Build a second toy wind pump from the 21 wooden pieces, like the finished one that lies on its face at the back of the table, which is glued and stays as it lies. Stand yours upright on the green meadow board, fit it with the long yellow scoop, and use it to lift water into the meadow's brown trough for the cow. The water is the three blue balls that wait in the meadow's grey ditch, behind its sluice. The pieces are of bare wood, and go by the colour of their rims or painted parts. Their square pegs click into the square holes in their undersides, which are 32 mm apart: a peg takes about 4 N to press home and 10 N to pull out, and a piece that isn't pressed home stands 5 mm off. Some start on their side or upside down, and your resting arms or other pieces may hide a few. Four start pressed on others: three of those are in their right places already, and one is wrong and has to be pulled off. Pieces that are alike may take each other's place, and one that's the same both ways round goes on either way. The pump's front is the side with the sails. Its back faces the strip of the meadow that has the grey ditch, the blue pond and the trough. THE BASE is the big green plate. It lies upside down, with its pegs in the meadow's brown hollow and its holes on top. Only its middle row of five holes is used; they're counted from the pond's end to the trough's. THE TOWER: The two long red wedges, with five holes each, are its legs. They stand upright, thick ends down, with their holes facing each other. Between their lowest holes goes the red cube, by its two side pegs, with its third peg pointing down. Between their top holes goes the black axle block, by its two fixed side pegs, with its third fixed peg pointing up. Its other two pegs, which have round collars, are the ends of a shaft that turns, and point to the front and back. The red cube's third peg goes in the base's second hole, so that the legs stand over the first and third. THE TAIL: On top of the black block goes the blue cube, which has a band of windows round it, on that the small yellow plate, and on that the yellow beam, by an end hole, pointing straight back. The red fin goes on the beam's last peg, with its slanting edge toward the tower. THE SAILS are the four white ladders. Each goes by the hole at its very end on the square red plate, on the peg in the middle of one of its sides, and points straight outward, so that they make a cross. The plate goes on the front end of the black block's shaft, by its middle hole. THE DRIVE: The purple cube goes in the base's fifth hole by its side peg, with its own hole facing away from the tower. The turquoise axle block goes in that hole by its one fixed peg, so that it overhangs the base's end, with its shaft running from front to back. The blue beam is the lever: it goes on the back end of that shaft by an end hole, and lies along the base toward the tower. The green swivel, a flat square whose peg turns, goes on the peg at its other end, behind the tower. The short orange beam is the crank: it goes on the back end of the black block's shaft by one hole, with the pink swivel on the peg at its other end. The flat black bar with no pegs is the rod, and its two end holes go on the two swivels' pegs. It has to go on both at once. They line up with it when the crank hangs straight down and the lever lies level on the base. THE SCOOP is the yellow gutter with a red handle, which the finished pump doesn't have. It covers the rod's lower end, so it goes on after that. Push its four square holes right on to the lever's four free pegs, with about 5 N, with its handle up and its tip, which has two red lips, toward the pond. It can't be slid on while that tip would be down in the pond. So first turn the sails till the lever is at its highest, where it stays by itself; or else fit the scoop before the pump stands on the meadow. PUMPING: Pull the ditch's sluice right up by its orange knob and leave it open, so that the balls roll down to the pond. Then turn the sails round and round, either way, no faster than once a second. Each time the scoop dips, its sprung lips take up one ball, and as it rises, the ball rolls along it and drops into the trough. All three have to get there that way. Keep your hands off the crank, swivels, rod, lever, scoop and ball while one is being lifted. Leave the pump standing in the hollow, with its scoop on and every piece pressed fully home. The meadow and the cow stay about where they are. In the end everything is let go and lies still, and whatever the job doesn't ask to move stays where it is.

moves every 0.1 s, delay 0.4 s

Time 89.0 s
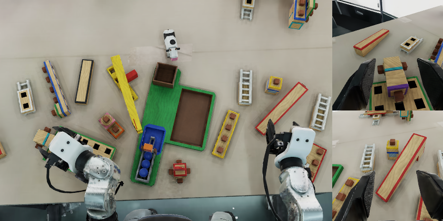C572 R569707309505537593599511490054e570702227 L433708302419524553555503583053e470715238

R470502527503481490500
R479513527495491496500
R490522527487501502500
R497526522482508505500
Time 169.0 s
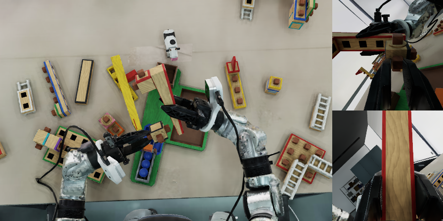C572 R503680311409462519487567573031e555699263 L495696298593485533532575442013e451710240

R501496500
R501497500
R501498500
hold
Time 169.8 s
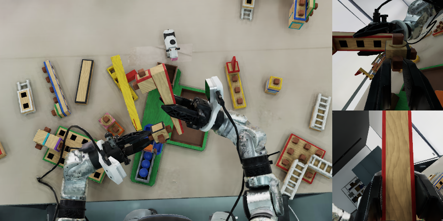C572 R504679311410460518486566574031e555699263 L496696298594485532532575442013e451711240

L505499502502499498490
L504499502
L502501501
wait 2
R500501500 L501500501
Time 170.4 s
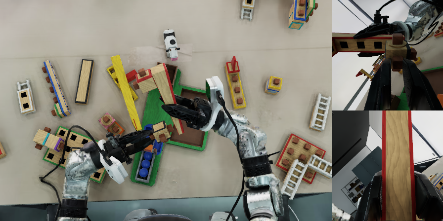C572 R504679311410460518486566574031e555699263 L497695298593483532533575443013e452711241

R500502501500499501490 L503500502500501501490
R500502501 L504500502
R500503501 L504500502
R499504500 L503500502
R499503500 L504500502
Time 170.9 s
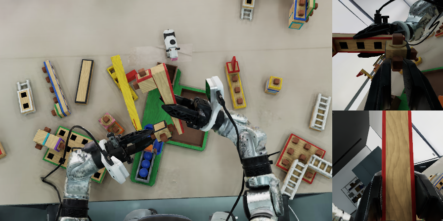C572 R504679311410460518485566574031e555699263 L497695299593483532534576444013e452711241

R499503500 L504499501
L503499501
R499501500 L504499500
R499501499 L504498500
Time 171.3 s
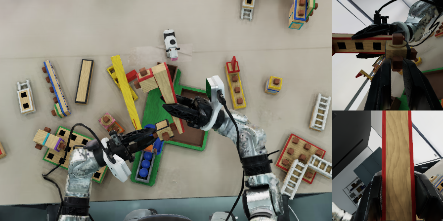C572 R504679312411459518484566574031e555699263 L499695299593484532533576443013e452711242

R498501498 L505498500
R497501498499499500490 L506498499
R497501497 L506497499501501500490
R496501497 L506497499
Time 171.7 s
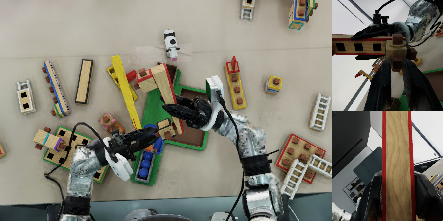C572 R504679312410459517484566574031e555699263 L500695300593484532533575443013e453711242

R496501497 L506497499
R497501497 L505497499
R497500497 L504497499
R497500497 L503497499
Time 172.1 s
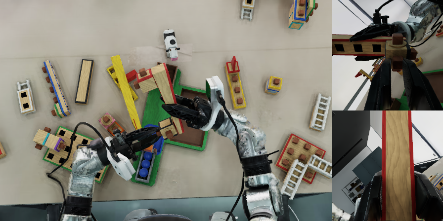C572 R504679312410459518485566574031e555699263 L500695300593484533533575443013e453711242

R497500497 L503497499
R497501497 L503497499
R497501497 L503497499
R498500497 L503497499
R497501497 L503497499
R497501497 L503497499
R497501497 L503497499
R497501497 L503497499
R495501495499497500490 L505497498502502499490
R493501494499496500490 L505497498
R493501494499496500490 L505497498
R494500494499497500490 L504497498
R495501495499497500490 L504498498
R495501495499497500490 L504498498
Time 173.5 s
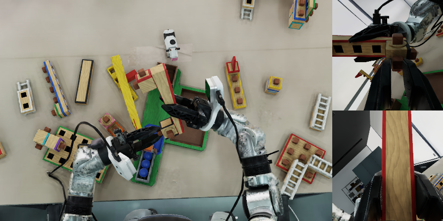C572 R504679312410459518485566574031e555699263 L501695300593484533533576444013e454711242

R495501495499497500490 L504498498
R495501495499497500490 L504498498
R495501495499497500490 L504498498
R495501495498497501490 L504498498
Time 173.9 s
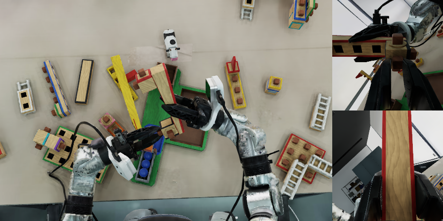C572 R504679312410460518485565574031e555699263 L501695300593484533533576444013e454711242

R495501495498497501490 L504498498
R495501495499497500490 L504498498
R498500497499498500490 L502499499
R500499498499499501490 L501500499500501500490
R501498499499500501490 L499501500500500500490
hold
R499499498
hold
R499499498
R499499498
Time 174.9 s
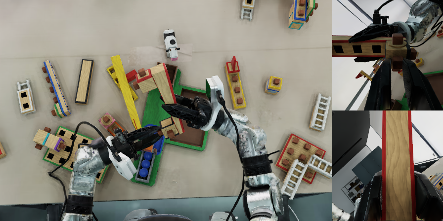C572 R504679312410460518486565574031e555699263 L501695300593483532533576444013e454711243

R500499498
R500499498
R499499498
R499499498
R499499499 L500500500500500500521
L500500500500500500521
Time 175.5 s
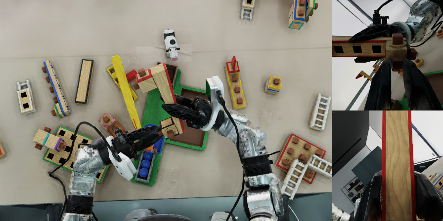C572 R504679312410460518486566574031e555699263 L501695300593483532533576444013e454711243

L500502500499500500515
L501502500
hold
hold
hold
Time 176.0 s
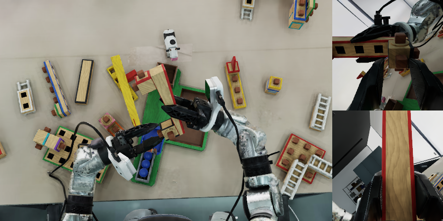C572 R504679311410460517484567573031e555699263 L501694300593482532534576445032e454711243

hold
hold
hold
hold
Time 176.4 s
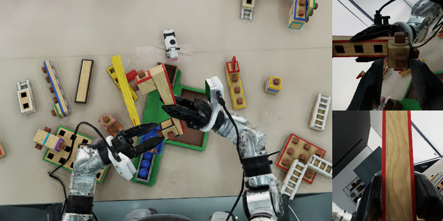C572 R504679311410459518484566573031e555699263 L501695300593483533534576444033e454711243

hold
hold
hold
hold
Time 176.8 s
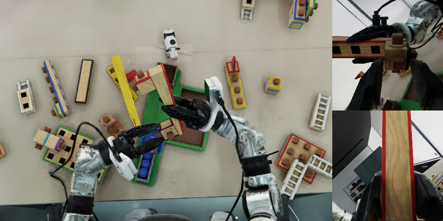C572 R503679311410459517484566573031e555699263 L502695300593483532533576444033e454711243

hold
L499500500501500500522
L499500500500500500522
L499499501500499500511
L499499501
L499498500
hold
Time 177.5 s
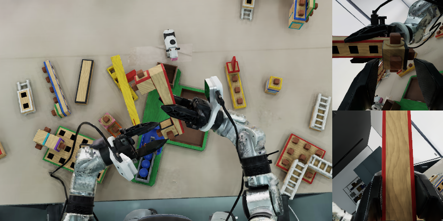C572 R503678311410459517484566573031e555699263 L502695300593483531532576444044e454711243

hold
L486502496
L472505492499499499500
L461504495496495497500
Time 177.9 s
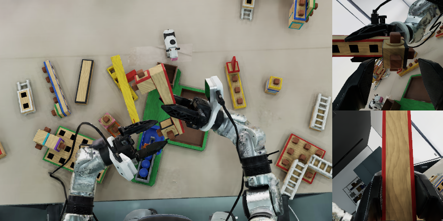C572 R503678311410459517484566574031e555699263 L502695300593484532533576444055e454711242

L459501501493491495500
L466499504494491495500
L466497508492489494500
L462497511490487494500
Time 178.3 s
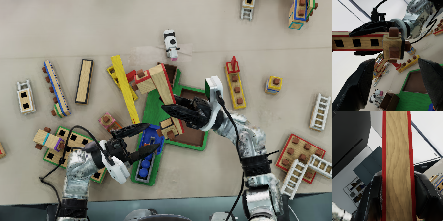C572 R503678311410459517484566574031e555699263 L496697298593485534533575443055e451710240

L470497509492489495500
L470496510492488494500
L466497512490486494500
L473498509492490496500
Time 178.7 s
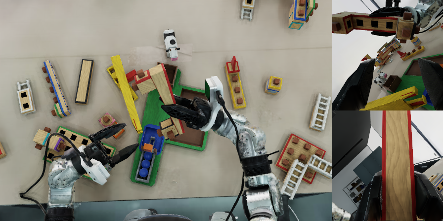C572 R503679311410459517484566573031e555699263 L483698299587485546543568441055e446709235

L472497510492489495500
L466498512490486494500
L458498514487483494500
L457498515487483493500
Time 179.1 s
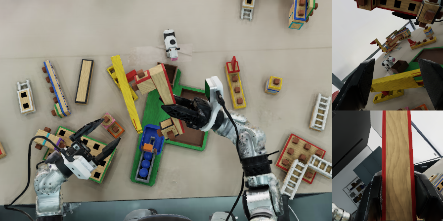C572 R503679311410459517484566573031e555699263 L473698303579486560555559441055e443707231

L457498515487483493500
L457498514487482493500
L457499512486482493500
L457500511486482493500
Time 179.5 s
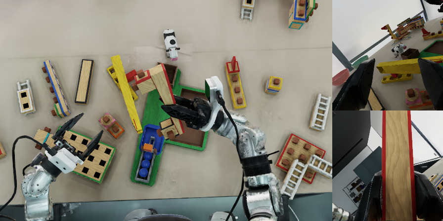C572 R503679311410459517484566573031e555699263 L461698307567491574568547444055e440705228

L458501510487483493500
L458503509487483494500
L459504506487482494500
L460505504486482494500
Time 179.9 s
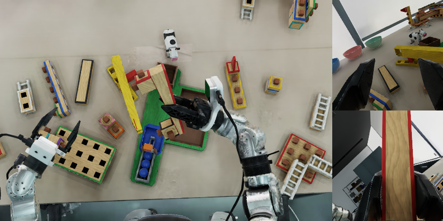C572 R503679311410459517484566573031e555699263 L447698312549500587582533453055e437702227

L462507501486482493500
L463508499487482493500
L464509497487482494500
L465509497487482494500
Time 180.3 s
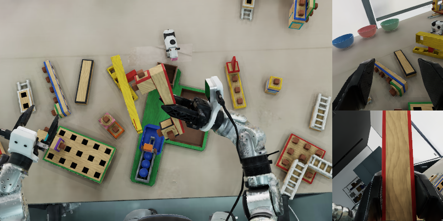C572 R503679311410459517484566573031e555699263 L435700314533511594591522465055e434698227

L465508496487482494500
L465509495487482494500
L464510494486482494500
L464511494487482494500
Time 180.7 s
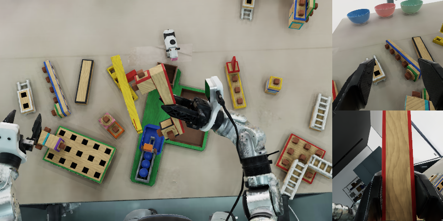C572 R503679311410459517484566573031e555699263 L422704314512527595598509485055e431695228

L464512493487482494500
L465513492486482494500
L465513492486482494500
L467514491486483494500
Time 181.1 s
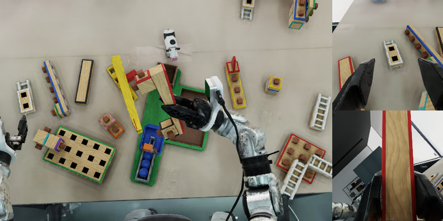C572 R503679311410459517484566573031e555699263 L411708313495542590600502505055e429692231

L477511492490488495500
L480511493491489496500
L481509494492490497500
L480507494493490498500
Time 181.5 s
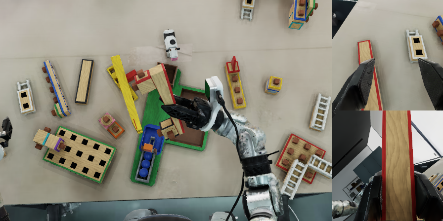C572 R503679311410459517484566573031e555699263 L402711312482555582597498523055e428689236

L484505493494493500500
L487505495496495500500
L488504498497496501500
L488504499498496501500
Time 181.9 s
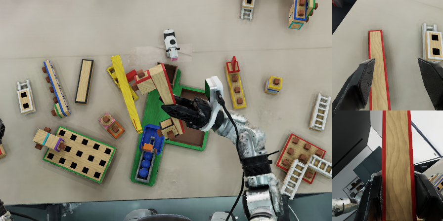C572 R503679311410459517484566573031e555699263 L395715311476565572593494537055e428686242

L489503499498497501500
L490504499498497500500
L490504499498497500500
L491501498499497501500
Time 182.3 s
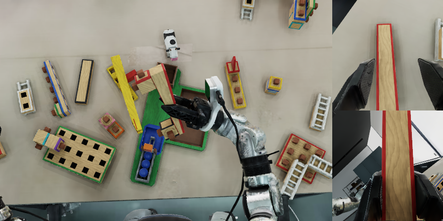C572 R503679311410459517484566573031e555699263 L392718310473569567591495542055e428685244

L493499498
L495497499
L495497499
L496497499
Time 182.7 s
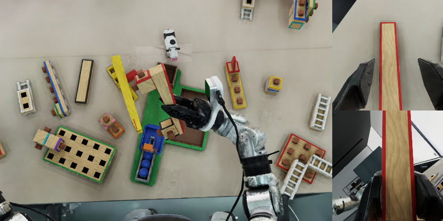C572 R503679311410459517484566573031e555699263 L390720310472571564589495545055e429684247

L496497499
L497497500
L497497500
L498498500
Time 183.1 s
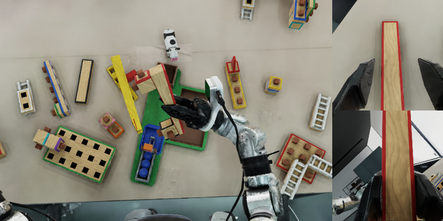C572 R503679311410459517484566573031e555699263 L389720310471571564589495545055e429684247

hold
hold
hold
L498508503
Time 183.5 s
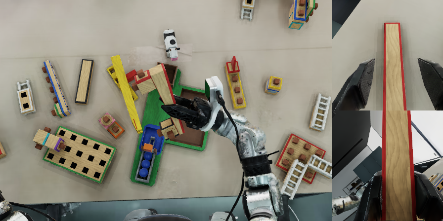C572 R504679311410459517484566573031e555699263 L389720310470571564589496546055e429684247

L496515506
L495519507500500501500
L497518504
L498515503
L499513504
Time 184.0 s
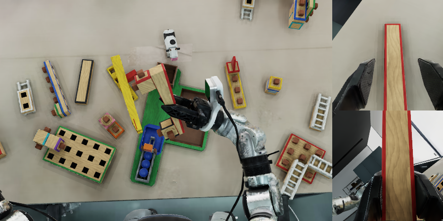C572 R504679311410459517484566573031e555699263 L388720311470570564589496546055e429684248

L500513503
L500512502
L500511502
L500511503
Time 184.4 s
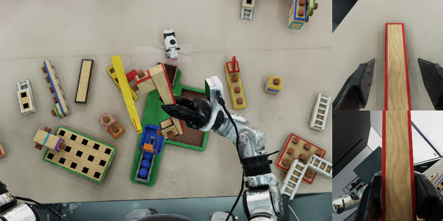C572 R504679311410459517484566573031e555699263 L386725313469570565589496546055e430684252

L500511501
L500510498497501501500
L501507498497501501500
L502504500
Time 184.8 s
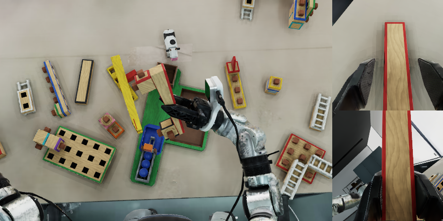C572 R504679311410459517484566573031e555699263 L386728314469569565588496547055e432682256

L503503501
L503503502
L502501502
Le499503498
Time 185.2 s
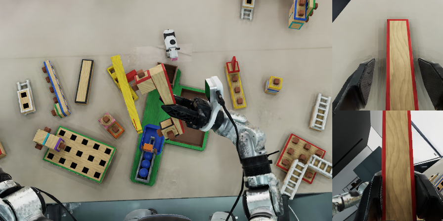C572 R504679311410459517484566573031e555699263 L385729313468570564588497547055e433680259

Le499504497
Le499504496
Le499504496
Le498504496
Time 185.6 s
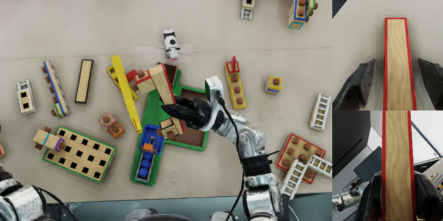C572 R504679311410459517484566573031e555699263 L386730314469570564589497546055e434680260

L500500500500500500460
L500500500500500500460
L500500500500500500460
L500500500500500500469
L500500500500500500469
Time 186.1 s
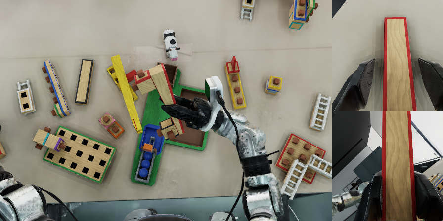C572 R504679311410459517484566573031e555699263 L386730314469571564589497546048e434680260

L500500500500500500469
L501485502501501501490
L501470504501502503490
L504470507503502502490
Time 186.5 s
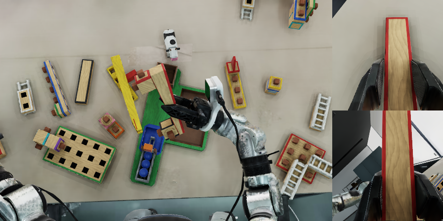C572 R504679311410459517484566573031e555699263 L386730314469571564589498546032e434680259

L506465516506504506490
L505466517506506510490
L503470514506505510490
R501500500 L504470516506506512490
L505469519507508515490
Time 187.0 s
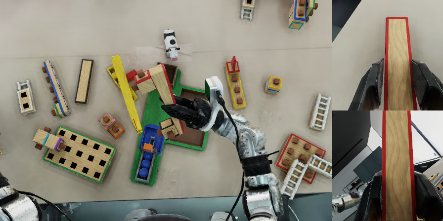C572 R504679311410459517484566573031e555699263 L386724314468570564590501544032e431682255

L506464523509510518490
L506463523509510520490
R500499500 L508464522509510520490
L510464521510510520490
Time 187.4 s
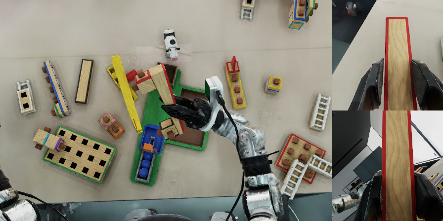C572 R504679311410459517484566573031e555699263 L388714321465561571593511536032e431683253

L514461521511511520490
L517461520511511520490
L519463517511511519490
L520462515512510519490
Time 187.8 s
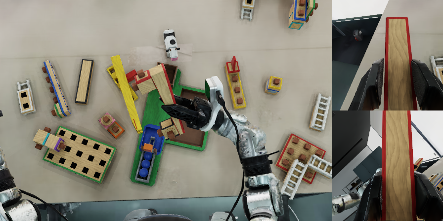C572 R504679311410460517484566573031e555699263 L392704329463547580592529525032e431683253

L513472509509506512490
L514472508508506512490
R501499500 L518469509509507513490
L515471507509506511490
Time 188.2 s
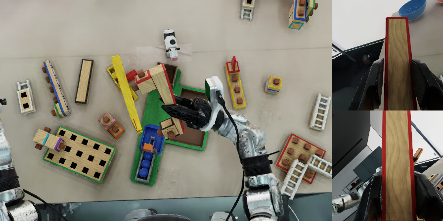C572 R504679311410460517484566573031e555699263 L398693336467529590587547516032e431683253

L517469506510507512490
L521466505511508513490
L517471504510506511490
L519470502511507511490
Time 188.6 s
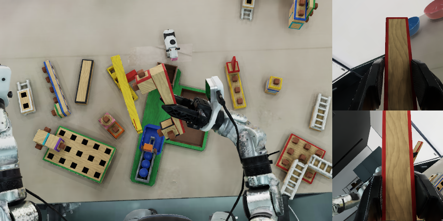C572 R504679311410459517484566573031e555699263 L405686340473517595580559512032e431683253

L522467502512508513490
L520471501510507510490
R500499500 L520472499510506511490
L524469498512507512490
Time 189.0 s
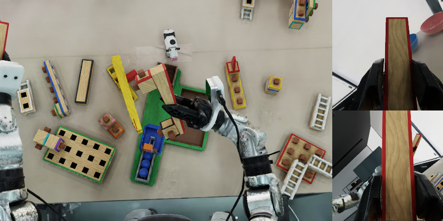C572 R504679311410459518484566573031e555699263 L411679343480507598573567510032e431683253

L520472497511506510490
L522473496511507510490
L526470494512508511490
R500500501 L522473494511507510490
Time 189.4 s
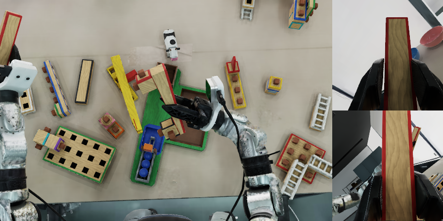C572 R504678311410459517484566573031e555699263 L419672344490497599565575509032e431683253

L524472492512507510490
L527471491513508511490
L524474491511507509490
L525476489511507509490
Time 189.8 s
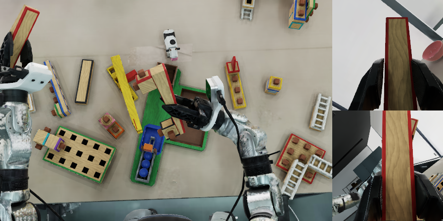C572 R504678311410459517484566573031e555699263 L430665344503484599554583511032e431682253

L528475487512508511490
L523478489511507509490
L523479487512507509490
L527478484513508510490
